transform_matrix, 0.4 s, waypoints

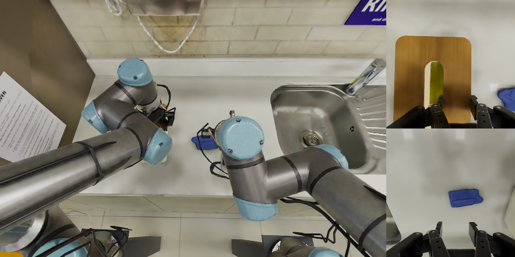R 373 -85 173, 47 -1 -88, 1 100 0, 50. L 429 142 95, 3 -3 -100, 7 -100 3, 47. Camera 80 -9 755, 47 3 -88, 3 -100 -2
right matrix: -0.882 0.010 0.471 0.373 0.008 1.000 -0.006 -0.085 -0.471 -0.001 -0.882 0.173; gripper: 0.050
left matrix: 0.997 0.070 0.031 0.429 0.071 -0.997 -0.028 0.142 0.029 0.030 -0.999 0.095; gripper: 0.047

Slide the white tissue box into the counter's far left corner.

left matrix: 0.972 0.232 0.035 0.458 0.233 -0.972 -0.022 0.166 0.029 0.030 -0.999 0.096; gripper: 0.007
